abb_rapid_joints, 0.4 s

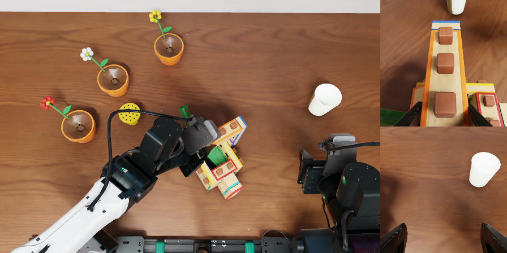R joints 5 25 37 -47 2 2, 207 -245 224, 81 1 -58, 2 -100 0, 61. L joints -40 67 39 -8 17 10, 245 -9 185, 43 -70 -57, -85 -53 1, 31. Camera 24 31 901, 34 0 -94, 0 -100 0
T_ROB_R: MoveAbsJ [5.0,25.3,37.1,-47.4,2.0,1.5], vmax, fine, tool0;
T_ROB_R: g_MoveTo 60.6;
T_ROB_L: MoveAbsJ [-39.6,67.4,39.1,-8.5,16.5,10.3], vmax, fine, tool0;
T_ROB_L: g_MoveTo 31.3;

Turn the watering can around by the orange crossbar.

T_ROB_R: g_MoveTo 61.5;
T_ROB_L: MoveAbsJ [-55.3,67.5,41.1,-7.9,-20.6,-14.8], vmax, fine, tool0;
T_ROB_L: g_MoveTo 0.0;
